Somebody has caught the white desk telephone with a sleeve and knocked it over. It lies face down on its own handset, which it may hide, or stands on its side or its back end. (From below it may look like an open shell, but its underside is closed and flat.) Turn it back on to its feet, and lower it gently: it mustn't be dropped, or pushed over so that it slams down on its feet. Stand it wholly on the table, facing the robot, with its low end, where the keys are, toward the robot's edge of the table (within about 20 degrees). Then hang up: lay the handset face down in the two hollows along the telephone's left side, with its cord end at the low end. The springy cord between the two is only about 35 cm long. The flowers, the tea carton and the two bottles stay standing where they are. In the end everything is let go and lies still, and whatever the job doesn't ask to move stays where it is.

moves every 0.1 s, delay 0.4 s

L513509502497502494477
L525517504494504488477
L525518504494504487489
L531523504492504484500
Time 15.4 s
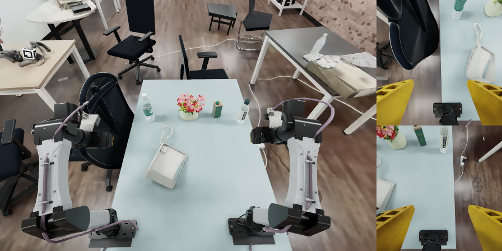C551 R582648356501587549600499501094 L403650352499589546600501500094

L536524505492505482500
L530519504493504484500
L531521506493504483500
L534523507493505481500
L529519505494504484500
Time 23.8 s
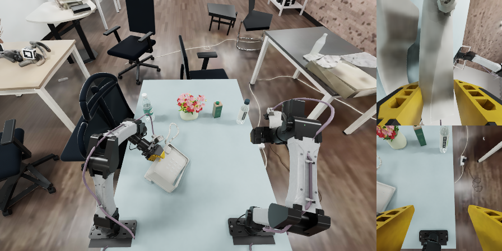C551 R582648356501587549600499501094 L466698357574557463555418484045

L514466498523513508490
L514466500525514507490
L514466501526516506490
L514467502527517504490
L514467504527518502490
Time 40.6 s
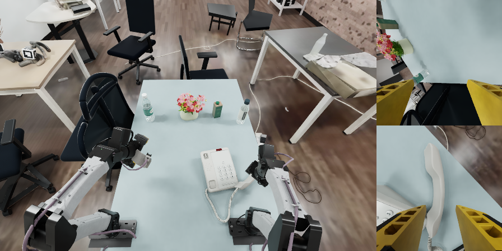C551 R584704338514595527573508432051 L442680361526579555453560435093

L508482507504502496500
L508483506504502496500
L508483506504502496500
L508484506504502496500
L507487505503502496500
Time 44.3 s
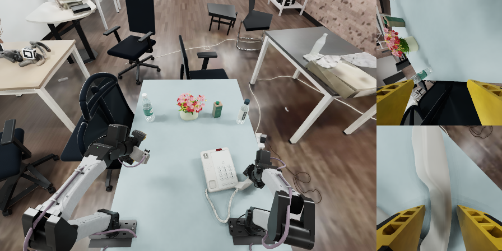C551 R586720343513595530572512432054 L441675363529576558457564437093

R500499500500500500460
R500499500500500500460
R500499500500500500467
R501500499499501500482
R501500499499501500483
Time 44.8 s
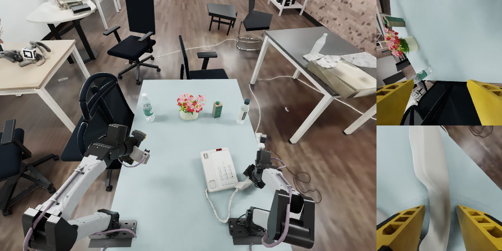C551 R586721342512595529572512432044 L441675363529576558457564437093

R501500499499501500483
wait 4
R503490498
R506479495500500499490
R495469501501496493490
R484460512504490486490
R476459522506486482490
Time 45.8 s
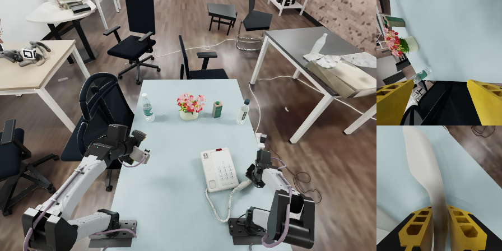C551 R586721342511595530573512432018 L441675363529576558457564437093

R475461524507487480490
R474466520506489479490
R474468519506490479490
R473470518506490479490
R473470519506490480490
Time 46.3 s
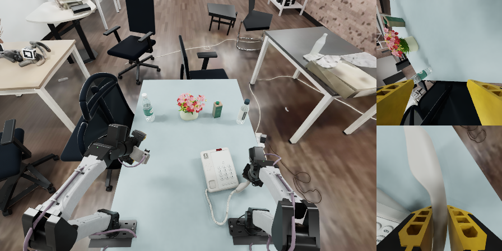C551 R580713339519596523581498441018 L441675363529576558457564437093

R471472519507489480490
R470473519507489481490
R468475518507488481490
R467476518507487482490
R465478517507486482490
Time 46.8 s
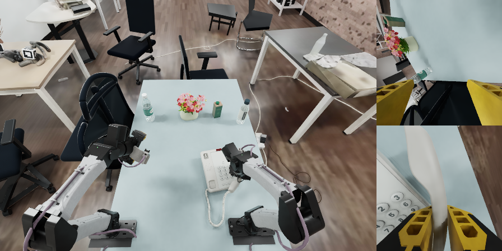C551 R567705343539589526588473460018 L441675363529576558457564437093

R464480516506486482490
R463482516506486483490
R463484516506486484490
R473486513506489490490
R475487511506490491490
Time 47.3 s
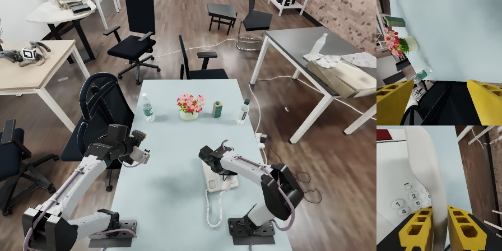C551 R555700346556576532583448478018 L441675363528576558457564437093

R476486509505490491490
R473488510504489491490
R477490508504490493490
R481492507504492495490
R483494506504493496490
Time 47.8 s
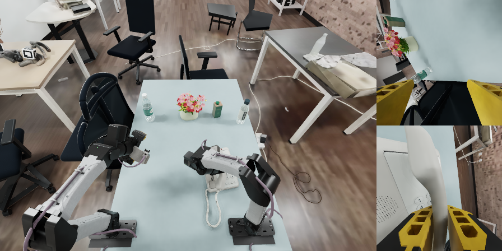C551 R545698349565565540573433490018 L441675363528576558457564437093

R484495506504493496490
R484496505504493496490
R484496505504493497490
R484496505504493497490
R487494504504494498490
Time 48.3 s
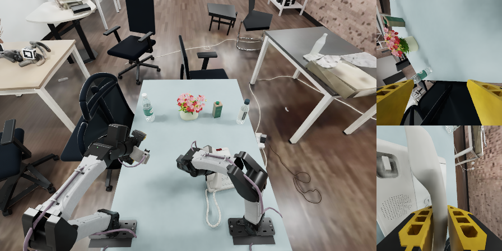C551 R539698351568559544567426496018 L441675363528576558457564437093

R489493504504495499490
R491492503504496500490
R491492503503496500490
R491492503503496500490
R491492503503496500490
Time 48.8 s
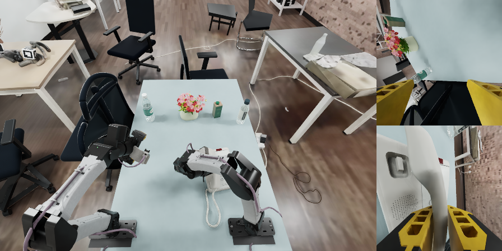C551 R537700351569555547563423499018 L441675363528576558457564437093

R493494503503496500490
R496496502502498500490
R498497501
R498498501
hold
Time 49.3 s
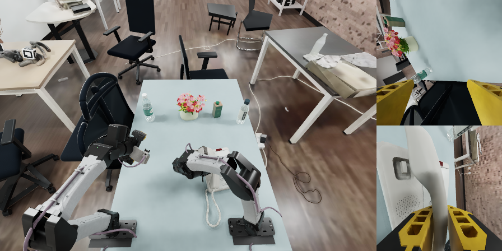C551 R535698352568555549563423499018 L441675363528576558457564437093

hold
hold
hold
R501505500500499500490
R501509501501499500490
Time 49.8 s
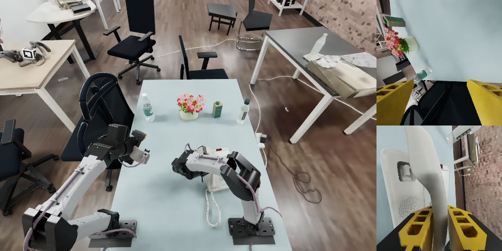C551 R534698352567554551563423498018 L441675363528576558457564437093

R502511500
R505513499
R506515497499499498490
R506515497499499497490
R506515497499499497490
R506516497498499497490
R506514497498499497490
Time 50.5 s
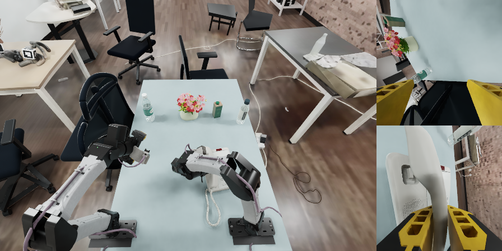C551 R533699353566554553565424497018 L441675363528576558457564437093

R506511497498499497490
R506509497498500497490
R506508497498500497490
R506508497498500497490
R505508497498500497490
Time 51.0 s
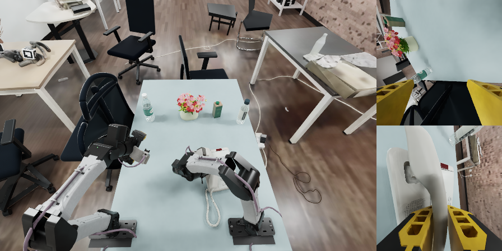C551 R533702353565554553565424497018 L441675363528576558457564437093

R505507497
R503504498
R502502499
hold
hold
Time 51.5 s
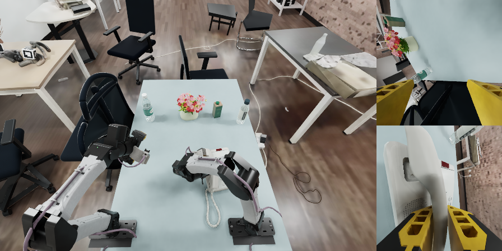C551 R534703353566553553564423498018 L441675363528576558457564437093

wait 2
R498500499500500500540
R495500498500500500540
R491499498500500500531
R488499497500500501505
R486499497
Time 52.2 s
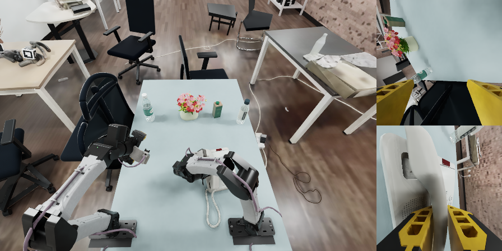C551 R535704352566553553563422499023 L441675363528576558457564437093

R485500496501502504500
R482499496501502505500
R481497496501503505500
R479496495501503505500
R479496495501503505500
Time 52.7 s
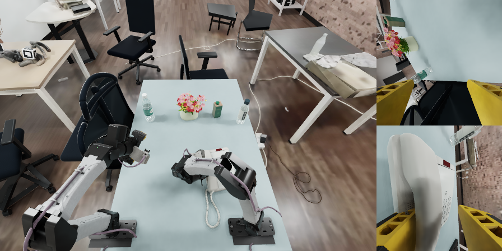C551 R533704352567551554560420500059 L441675363528576558457564437093

R477491487501500506500
R475485478500497506500
R473476465500492506500
R473468457500489507500
R481473469501494509500
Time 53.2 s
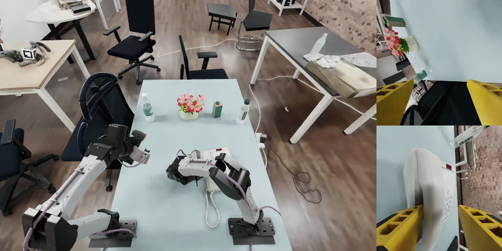C551 R527702350567550555559419501059 L441675363528576558457564437093

R490482484502500511500
R496491495501504509500
R499493497500504507500
R499493497500504507500
R499493498500504507500
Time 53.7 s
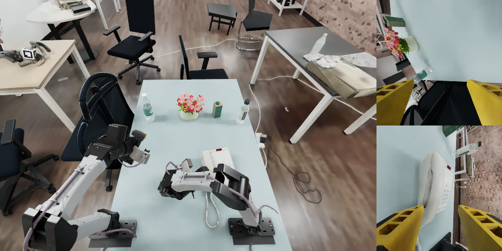C551 R519695338558549565556418511059 L441675363528576558457564437093

R498493498500503506500
R499494499500502504500
R500497499
hold
hold
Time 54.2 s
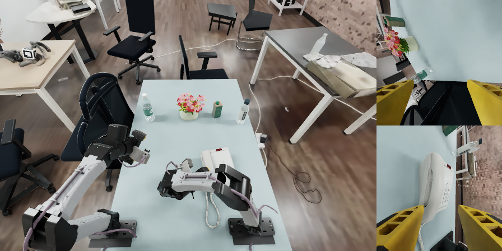C551 R518694337557551564560421510059 L441675363528576558457564437093

hold
hold
hold
hold
hold
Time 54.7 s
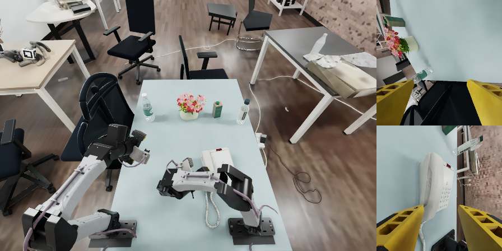C551 R518693337557553563562422509059 L441675363528576558457564437093

hold
hold
hold
hold
hold
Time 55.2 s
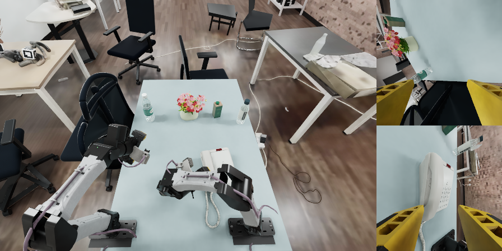C551 R518693337557553563562422509059 L441675363528576558457564437093

hold
hold
hold
hold
hold
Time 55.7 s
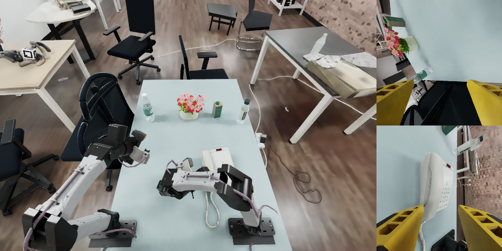C551 R518693337557553563562422509059 L441675363528576558457564437093

done
